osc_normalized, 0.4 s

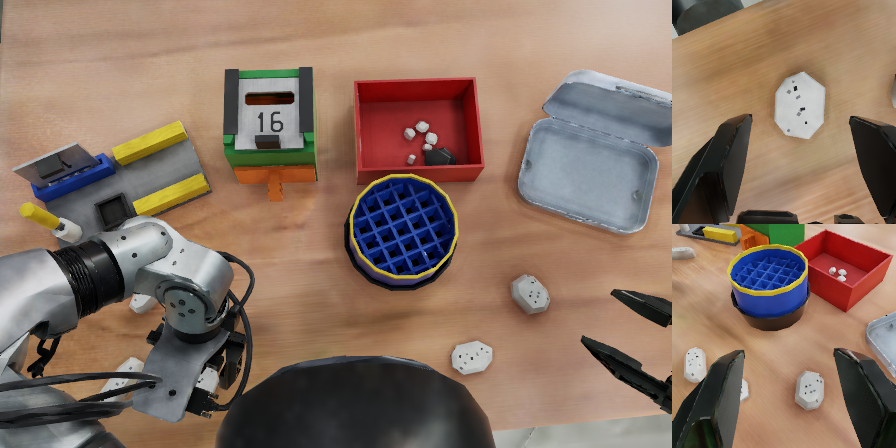R 147 -237 157, 59 70 -40, 73 -67 -9, 49. L 118 168 39, -45 20 -87, 37 93 2, 57. Camera 113 16 689, 25 -1 -97, -4 -100 0

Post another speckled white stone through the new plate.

[0.000, 0.000, 0.000, 0.000, 0.000, 0.000, -0.23, -0.006, 0.005, -0.027, 0.000, 0.000, 0.000, -0.40]
